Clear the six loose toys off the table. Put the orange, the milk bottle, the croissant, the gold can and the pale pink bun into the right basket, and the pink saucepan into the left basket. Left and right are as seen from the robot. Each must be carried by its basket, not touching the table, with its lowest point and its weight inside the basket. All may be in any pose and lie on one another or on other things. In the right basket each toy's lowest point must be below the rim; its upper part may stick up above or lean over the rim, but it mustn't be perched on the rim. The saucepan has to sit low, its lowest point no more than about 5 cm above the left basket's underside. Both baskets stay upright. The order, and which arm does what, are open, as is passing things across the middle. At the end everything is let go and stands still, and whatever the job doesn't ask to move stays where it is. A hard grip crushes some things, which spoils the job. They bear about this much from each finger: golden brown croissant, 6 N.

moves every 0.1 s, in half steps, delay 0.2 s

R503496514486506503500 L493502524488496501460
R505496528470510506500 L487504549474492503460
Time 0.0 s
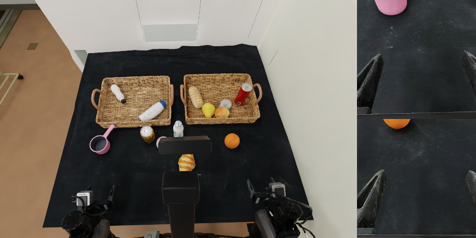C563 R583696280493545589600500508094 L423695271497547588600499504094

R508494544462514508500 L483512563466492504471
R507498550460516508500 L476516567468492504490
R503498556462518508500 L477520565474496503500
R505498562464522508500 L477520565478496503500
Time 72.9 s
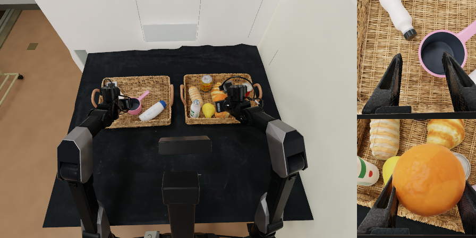C563 R549689369480570569596501527060 L430690370490569572599500514050

R475552563
R479558553
R486550537
R491548524
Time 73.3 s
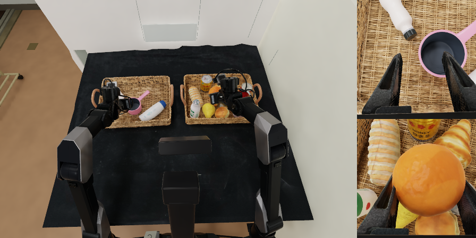C563 R544693383480569569596500528060 L430690370490569572599500514050

R493544518
R495538516500498500490
R495530514
R502528508
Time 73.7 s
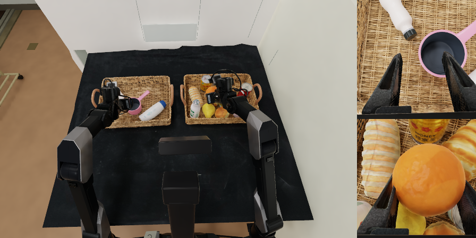C563 R541700388480570569596500528060 L430690370490569572599500514050

R502524506
R502522506
R502524504
R502526504
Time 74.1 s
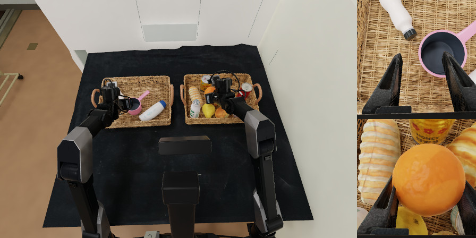C563 R541703389479569569596500529060 L430690370490569572599500514050

R502526504
R504520502
R504514500
R504510502
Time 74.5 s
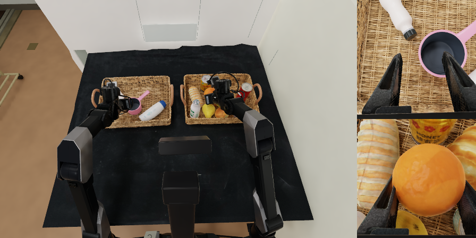C563 R540705390479569569596500529060 L430690370490569572599500514050

R502508502
R502508502
R502508500
R502506500
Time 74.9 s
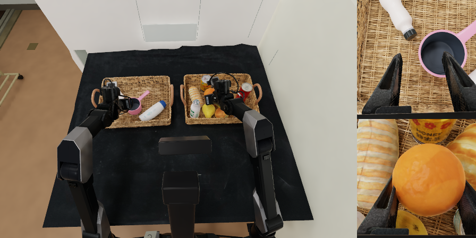C563 R541706390479570569596500529060 L430690370490569572599500514050

hold
hold
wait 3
R502500500500500500527
R502498500500500500527
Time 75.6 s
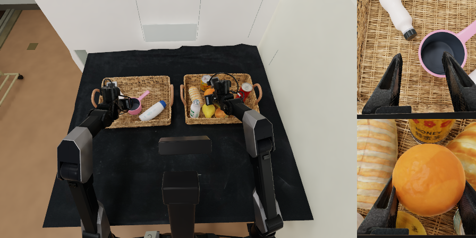C563 R541707390479570568596500529060 L430690370490569572599500514050

R500498500500500500521
hold
hold
hold
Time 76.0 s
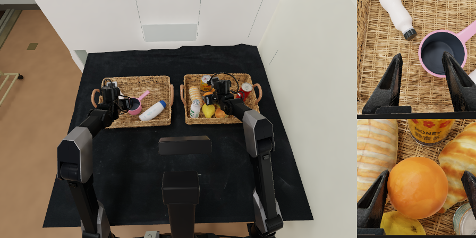C563 R541707390479570569596500529085 L430690370490569572599500514050

hold
R503476490
R505454482
R507420478
R509398478
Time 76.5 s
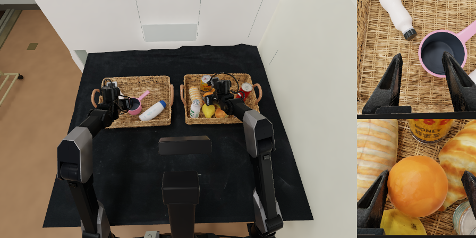C563 R541706389480571567596500529085 L430690370490569572599500514050

R505390480506500502500
R505388484506502502500
R505412488
R500434494
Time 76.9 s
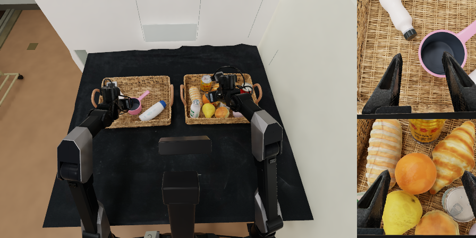C563 R543691384480572567596500529085 L430690370490569572599500514050

R498468496
R498490500
hold
hold
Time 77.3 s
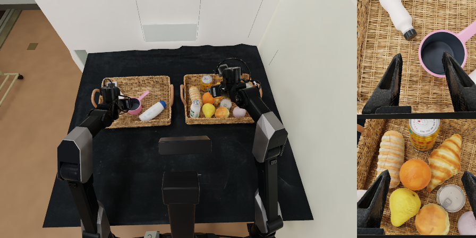C563 R544679383480569569596500529085 L430690370490569572599500514050

R498504500
R498504500
hold
hold
hold
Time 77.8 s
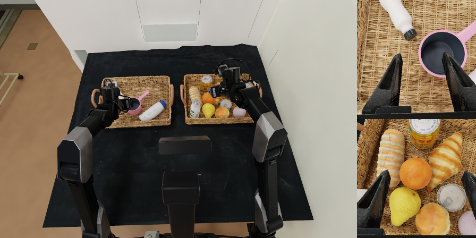C563 R544680383480570568596500529085 L430690370490569572599500514050

hold
hold
hold
hold
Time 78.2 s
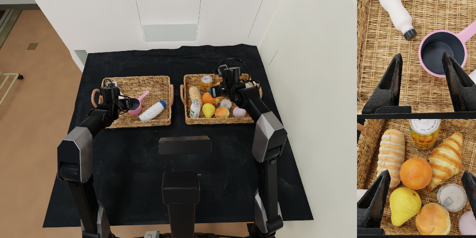C563 R544680383480570569596500529085 L430690370490569572599500514050

hold
hold
hold
hold
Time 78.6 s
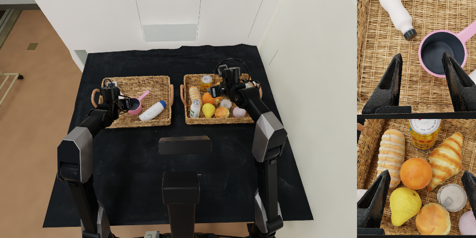C563 R544680383480570569596500529085 L430690370490569572599500514050

hold
hold
hold
hold
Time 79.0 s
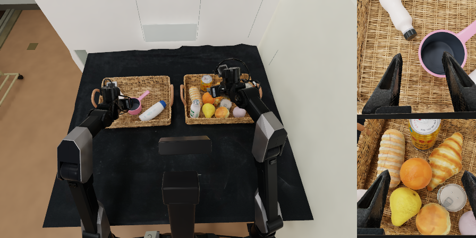C563 R544680383480570569596500529085 L430690370490569572599500514050

done
